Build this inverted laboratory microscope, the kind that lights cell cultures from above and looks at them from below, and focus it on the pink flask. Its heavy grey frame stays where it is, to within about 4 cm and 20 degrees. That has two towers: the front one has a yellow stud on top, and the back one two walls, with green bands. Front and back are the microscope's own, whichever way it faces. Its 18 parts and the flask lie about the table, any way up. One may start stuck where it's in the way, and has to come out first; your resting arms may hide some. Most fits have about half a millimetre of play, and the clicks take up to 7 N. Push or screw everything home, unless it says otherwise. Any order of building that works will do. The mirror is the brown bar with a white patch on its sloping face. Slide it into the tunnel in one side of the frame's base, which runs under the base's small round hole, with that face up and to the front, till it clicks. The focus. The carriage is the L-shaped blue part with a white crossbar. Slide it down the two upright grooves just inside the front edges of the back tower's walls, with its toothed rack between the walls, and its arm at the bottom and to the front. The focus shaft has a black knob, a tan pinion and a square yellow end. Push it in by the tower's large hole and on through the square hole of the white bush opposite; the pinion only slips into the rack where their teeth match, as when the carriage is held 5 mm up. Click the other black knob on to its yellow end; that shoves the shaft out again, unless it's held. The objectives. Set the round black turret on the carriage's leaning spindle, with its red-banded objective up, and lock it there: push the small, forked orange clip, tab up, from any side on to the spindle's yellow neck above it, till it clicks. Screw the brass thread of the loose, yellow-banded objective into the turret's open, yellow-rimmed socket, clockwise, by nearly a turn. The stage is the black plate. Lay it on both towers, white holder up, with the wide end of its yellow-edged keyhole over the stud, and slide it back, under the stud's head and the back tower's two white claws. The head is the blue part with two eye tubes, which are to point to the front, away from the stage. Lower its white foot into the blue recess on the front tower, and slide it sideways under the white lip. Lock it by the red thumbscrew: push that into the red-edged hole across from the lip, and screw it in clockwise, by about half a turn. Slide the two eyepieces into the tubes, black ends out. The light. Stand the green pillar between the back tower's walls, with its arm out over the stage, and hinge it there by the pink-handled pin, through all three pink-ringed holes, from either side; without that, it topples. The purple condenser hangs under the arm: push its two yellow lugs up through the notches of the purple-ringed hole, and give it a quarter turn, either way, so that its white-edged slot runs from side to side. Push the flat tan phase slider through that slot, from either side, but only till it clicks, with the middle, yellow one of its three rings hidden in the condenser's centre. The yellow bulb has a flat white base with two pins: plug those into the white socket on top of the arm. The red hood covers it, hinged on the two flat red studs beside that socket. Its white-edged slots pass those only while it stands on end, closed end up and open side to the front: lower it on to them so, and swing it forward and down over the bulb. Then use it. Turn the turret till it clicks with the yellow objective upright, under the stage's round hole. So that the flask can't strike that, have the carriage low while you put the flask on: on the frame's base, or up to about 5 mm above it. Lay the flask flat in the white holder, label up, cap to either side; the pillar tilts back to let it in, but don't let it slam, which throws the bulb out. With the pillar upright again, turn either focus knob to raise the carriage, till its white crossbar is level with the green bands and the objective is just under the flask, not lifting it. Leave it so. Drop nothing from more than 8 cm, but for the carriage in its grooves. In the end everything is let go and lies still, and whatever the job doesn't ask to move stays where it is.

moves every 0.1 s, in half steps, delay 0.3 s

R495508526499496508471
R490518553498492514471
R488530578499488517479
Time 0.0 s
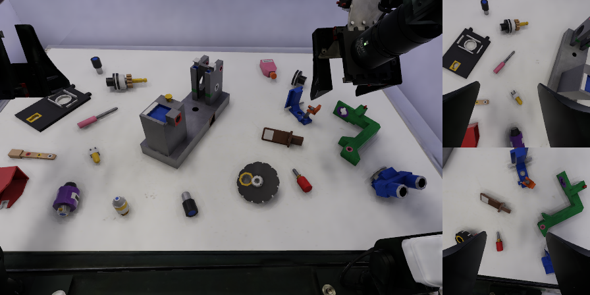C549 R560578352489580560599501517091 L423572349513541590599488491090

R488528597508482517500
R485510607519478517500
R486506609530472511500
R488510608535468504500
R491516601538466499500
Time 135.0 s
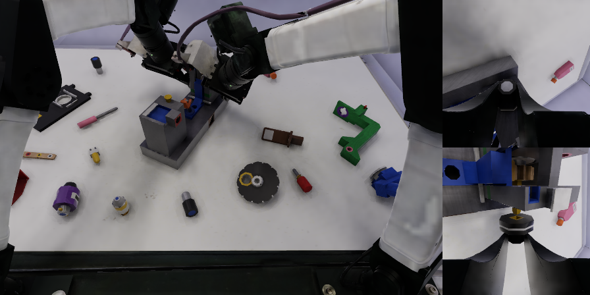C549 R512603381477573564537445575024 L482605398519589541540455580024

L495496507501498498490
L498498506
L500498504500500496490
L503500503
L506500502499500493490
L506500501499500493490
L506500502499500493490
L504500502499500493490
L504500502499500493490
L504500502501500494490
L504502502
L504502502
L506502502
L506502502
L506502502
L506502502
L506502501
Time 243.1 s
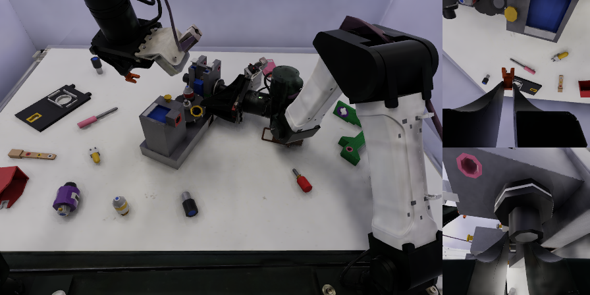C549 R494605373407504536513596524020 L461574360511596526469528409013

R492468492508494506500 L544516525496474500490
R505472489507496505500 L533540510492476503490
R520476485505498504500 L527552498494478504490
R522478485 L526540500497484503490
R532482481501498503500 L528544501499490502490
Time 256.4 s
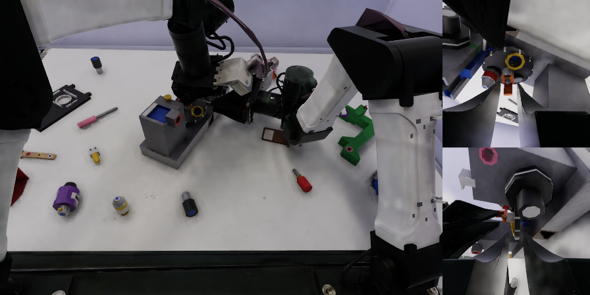C549 R500603371407503536512596524021 L488597366515596522486524404025

L454476495500494515500
L453472493500494515500
L454464491500494515500
L449464491499494517500
L447466490498494519500
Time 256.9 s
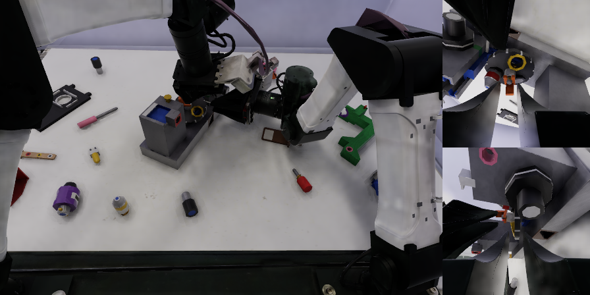C549 R500603371407503536512596524021 L490596367517596523486526404025

L448470499497492518500
L449474506496492520500
L437480519495492522500
L420498529489492526500
L420486518490480524519
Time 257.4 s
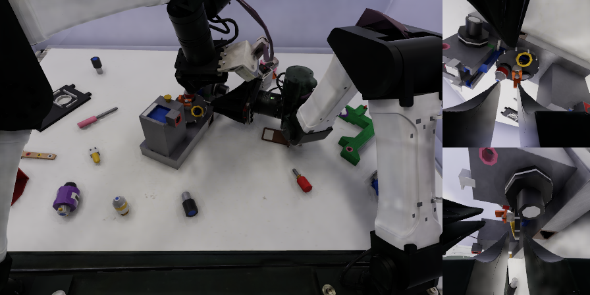C549 R500603371407503536512596524021 L492587369521594528487531406025

L425460511494468519519
L443440480499456513514
L456434451500446511500
L450460420492440514500
L456478405488438517500
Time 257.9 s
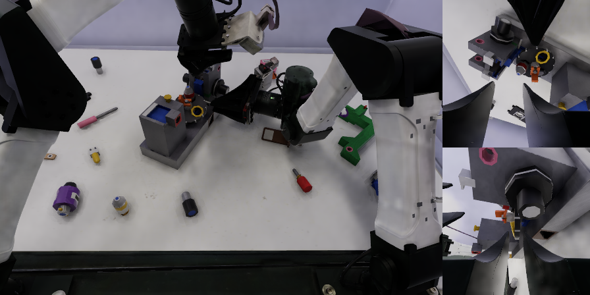C549 R500603371407503536512596524021 L494578375525591533492535407043

L447498421487444520500
L435494424491442520500
L426480424497440516500
L425470431503442514500
L436452437515442504500
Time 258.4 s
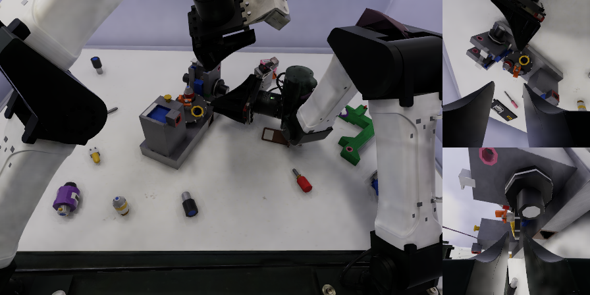C549 R500603371407503536512596524021 L501569360524591535516532407044

L442460438517442501500
L436482442512446507500
L431490442513444506500
L428494445515442504500
L424500450515444506500
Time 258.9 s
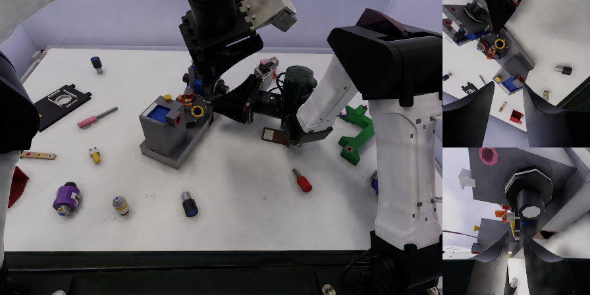C549 R500603371407503536512596524021 L498565342518591536539528412044

L420500448518444503500
L417504449520444500500
L413512454518446503500
L410516457521446502500
L409522463522446499500
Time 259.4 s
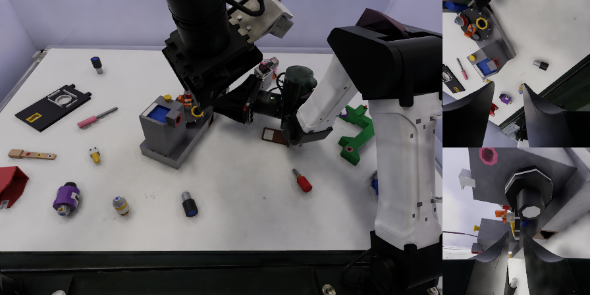C549 R500603371407503536512596524021 L496565328516590540557525421044

L408530467523448503500
L403534471524448500500
L406538477526446496500
L405542483525448498500
L403546488525448498500
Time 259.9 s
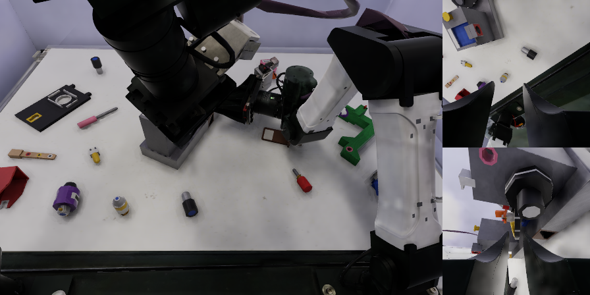C549 R500603371407503536512596524021 L488569313515588545573521435044

L403552493527450494500
L403556497528452497500
L402562501528452497500
L406562510529452493500
L407566514528454495500
